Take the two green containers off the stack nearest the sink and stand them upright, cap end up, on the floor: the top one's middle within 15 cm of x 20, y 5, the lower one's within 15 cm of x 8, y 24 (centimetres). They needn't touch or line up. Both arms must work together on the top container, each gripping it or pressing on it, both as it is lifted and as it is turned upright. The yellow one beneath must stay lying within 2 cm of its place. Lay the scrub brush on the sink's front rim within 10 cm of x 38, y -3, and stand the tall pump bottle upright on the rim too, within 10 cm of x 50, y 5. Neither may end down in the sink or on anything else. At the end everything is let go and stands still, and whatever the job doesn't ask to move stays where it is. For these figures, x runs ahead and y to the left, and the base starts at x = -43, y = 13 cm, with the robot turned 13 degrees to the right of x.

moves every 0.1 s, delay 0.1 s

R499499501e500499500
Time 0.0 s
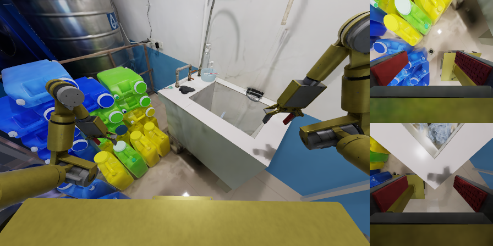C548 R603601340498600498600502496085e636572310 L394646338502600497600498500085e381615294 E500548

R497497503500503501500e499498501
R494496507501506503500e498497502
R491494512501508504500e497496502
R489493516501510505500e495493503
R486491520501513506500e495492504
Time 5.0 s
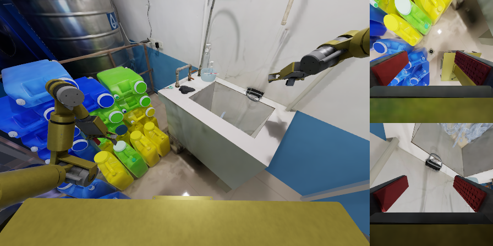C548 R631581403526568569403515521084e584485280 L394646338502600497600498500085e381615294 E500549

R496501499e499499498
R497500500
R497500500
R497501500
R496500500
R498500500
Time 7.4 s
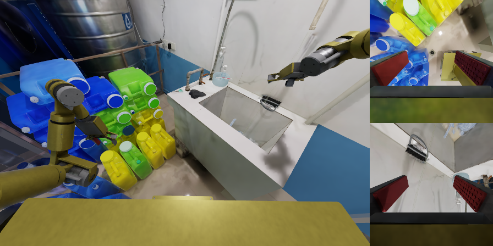C549 R632584408525568569403515520084e586487284 L396648341502600497600498500085e383618297 E500549

B519503517
B519503517
B519503517
B519503517
B519503517
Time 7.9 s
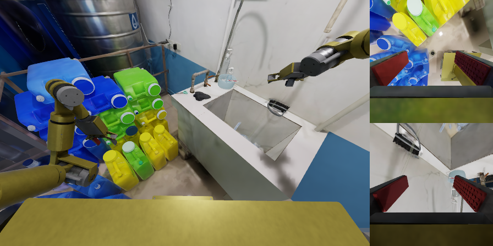C549 R631585400526568569403515521084e583488276 L394649336501600497600498499085e381619293 E500549

B519503516
B519503516
B519503516
B519503517
B519502517
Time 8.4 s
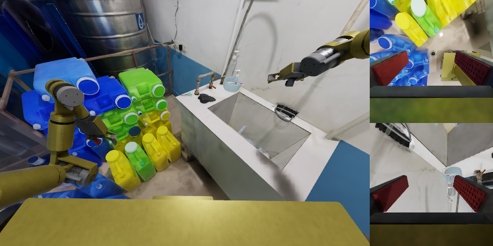C549 R631584403525568569403515520084e585488279 L395648337502600497600498500085e383618294 E500549

B519502517
B519502517
B519503517
B519503517
B519503517
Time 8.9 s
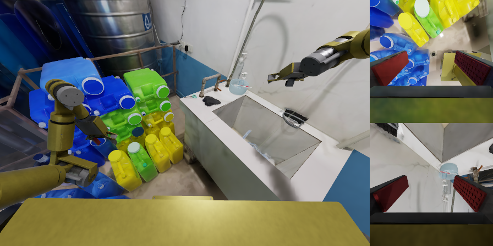C549 R629582403525568569403515520084e583486279 L393647337502600497600498500085e381616293 E500549

B519503517
B519503517
B519503517
B519502516
B519502517
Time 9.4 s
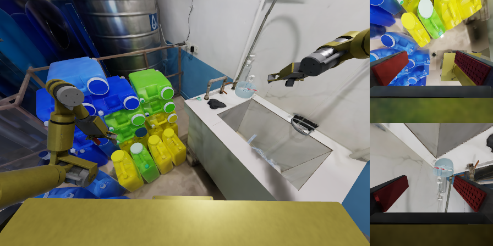C548 R635581404525568569403515520084e589485280 L399646337502600497600498500085e387615294 E500549

B519502517
B519503517
B519503517
B519503517
B520503516
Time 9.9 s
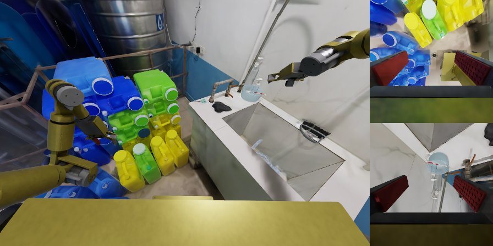C549 R632583404525568569403515520084e587487280 L396647337502600497600498501085e384617293 E500549

B520502516
B520502517
B519502517
B519503517
B519503517
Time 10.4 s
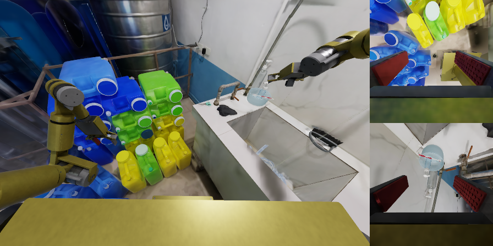C549 R632584407525568569403515519084e586488282 L396648339502600497600498501085e384618295 E500549

B519503517
B519502517
B519502517
B519502517
B519503517
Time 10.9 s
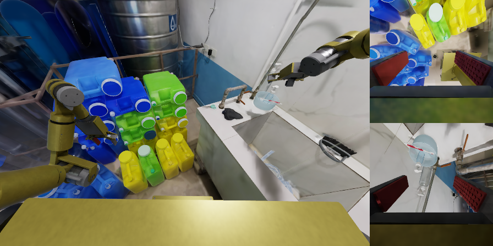C550 R632586401525568569403515521084e585490277 L395651336502600497600498500085e383620292 E500549

B519503516
B519503516
B519502517
B519502517
B519502517
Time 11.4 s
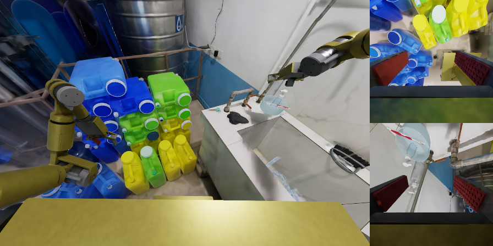C549 R633583404525568569403515521084e587487280 L397647338502600497600498500085e384617295 E500549

B519502517
B520503517
B520503517
B520503516
B519502516
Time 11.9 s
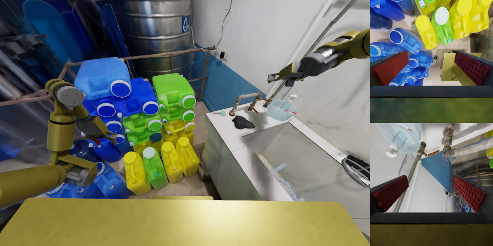C549 R630584402525568569403515520084e585488278 L394648335502600497600498501085e383618291 E500549

B519502517
B519502517
B519502517
B519503517
B519503517
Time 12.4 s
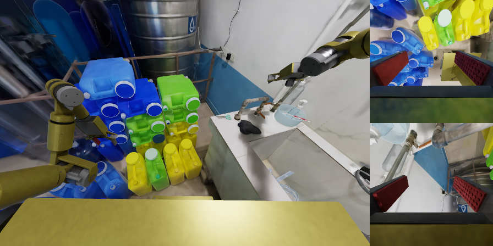C549 R629584401525568569403515520084e583487277 L393648334502600497600498500085e381618290 E500549

B519503517
B519502517
B520502516
B520502516
B520502516
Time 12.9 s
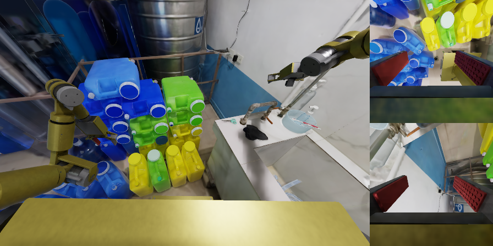C548 R638585402526568569403515521084e590488279 L401649339501600497600498499085e388619295 E500549

B519502517
B519502517
B519502517
B519502517
B519502517
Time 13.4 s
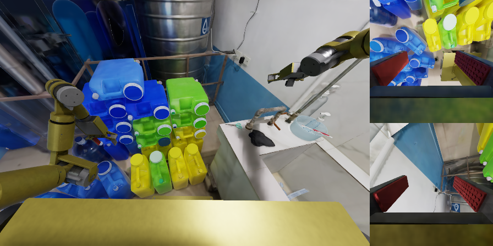C549 R629584402524568569403515519084e584488277 L394649334502600497600498501085e382618290 E500549

B514502512
B510502508
B505501504
hold
hold
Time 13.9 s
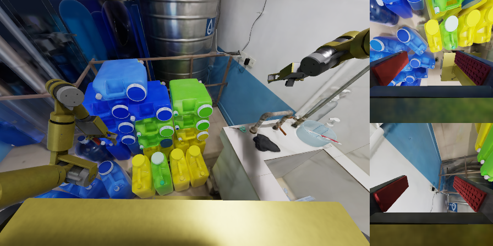C549 R634583399525568569403515520084e588486275 L398647332502600497600498500085e386617289 E500548

hold
R493506503500499501500e501502503
R475522509499495503500e503507511
R449545515498490507500e505514522
R424565517497486511500e507523532
R401580513496484516500e509533539
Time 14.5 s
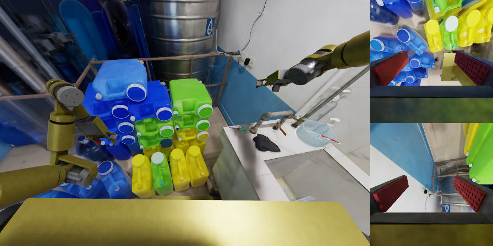C549 R622593403516570570401510512084e589489280 L398647332502600497600498500085e386617289 E500548

R382588505496483521500e510542544
R368587494496483526500e512552545
R361579481496486530500e512561544
R364561473497490533500e512568539
R372545469496495538500e511576533
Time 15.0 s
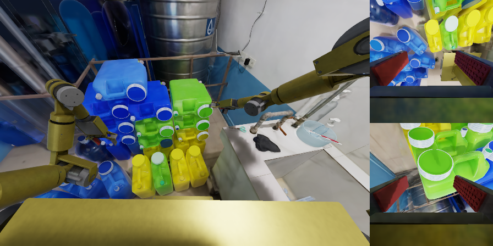C549 R549638403458566563410462480084e595518303 L398647332502600497600498500085e386617289 E500548

R391528471496500539500e511581526
R416514478497506538500e511583516
R443502489497512537500e510582507
R472499499497516534500e509579498
R498503506497519530500e508574491
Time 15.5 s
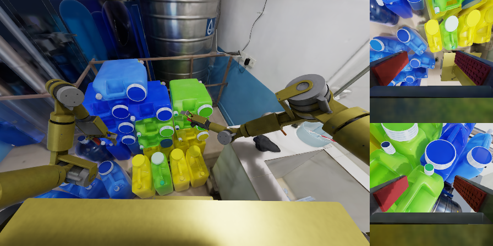C549 R503645393430529565451414485084e600556314 L398647332502600497600498500085e386617289 E500548

R519508510497522526500e506567486
R534516508497522520500e505559482
R541518507497520516500e505549481
R540519504498517512500e504538483
R533515502499513507500e502527486
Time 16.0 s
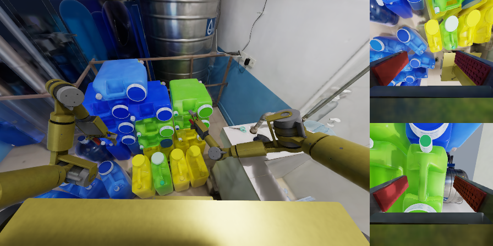C549 R515648399456502590493400499084e604590306 L398647332502600497600498500085e386617289 E500548

R519511500499507504500e502515492
R507505500499503501500e500505497
hold
hold
hold
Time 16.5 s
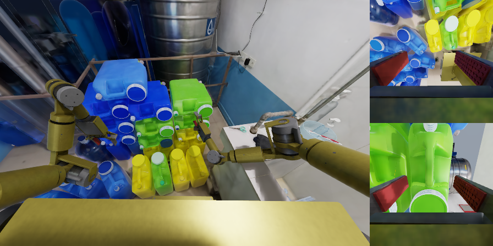C549 R522652400466501594498400500084e604597302 L398647332502600497600498500085e386617289 E500548

hold
L504501504501501500500e501500501
L515504515504506500500e506501501
L530507529508511500500e511501502
L545509540512516501500e515502503
L557509546515520502500e519502503
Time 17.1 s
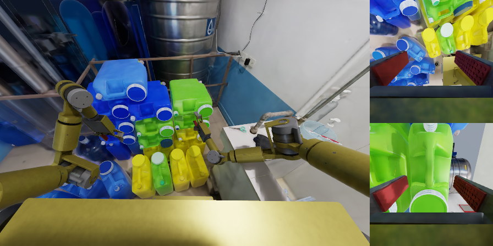C549 R522652400466501594498400500084e604597302 L405648339502600504600499492085e388617289 E500548

L569506549517524502500e522502503
L579502548519527502500e524502503
L586495543521527502500e525502502
L588489535521528503500e524501501
L586486525519527502500e522500501
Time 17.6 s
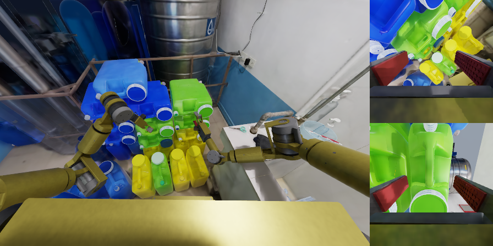C549 R522652400466501594498400500084e604597302 L448649368509591541582516446085e401618291 E500548

L576484515517522502500e519500500
L559486507514517502500e515500499
L535491503508510500500e508501499
L513497500502503500500e503500500
L502500499
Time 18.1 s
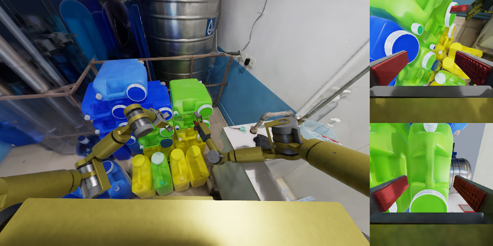C549 R522652400466501594498400500084e604597302 L479642374523579557562533429085e409618291 E500548

hold
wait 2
L502500505502501501500e499500500
L508501516506504503500e500500500
L516503529512508505500e501501499
L522505537516511508500e501501499
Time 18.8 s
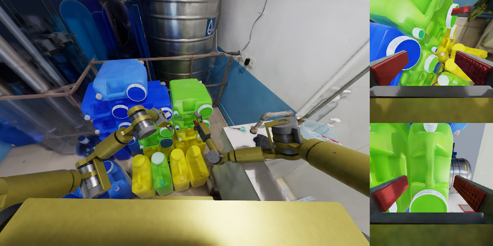C549 R522652400466501594498400500084e604597302 L482642379523576561557540429085e410618291 E500548

L527505539519514511500e502500500
L530506536520516513500e502500499
L533506527519517513500e503501499
L532506519517517512500e502501499
L526509511513514510500e501500500
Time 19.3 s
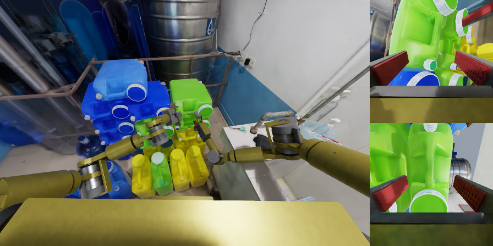C549 R522652400466501594498400500084e604597302 L498644398529555578525574438085e411619291 E500548

L516506504507508507500e501500500
L504503501502503503500e501500500
hold
hold
hold
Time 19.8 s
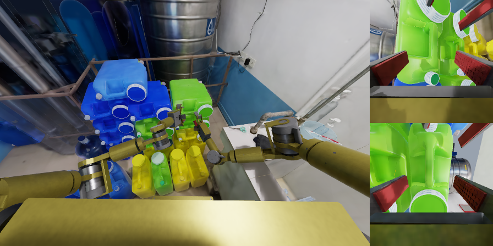C549 R522652400466501594498400500084e604597302 L504647400534550580512582443085e411619290 E500548

hold
R499500505500500500482 L503503504500500500482
R497501510500500500482 L505507508500500500482
R497501511500500501486 L506507510500501500486e514503494
R497501509 L505505508e514505492
R497501510500500500495 L504506508500499499494
R496500511500500500492 L505507509500500500492
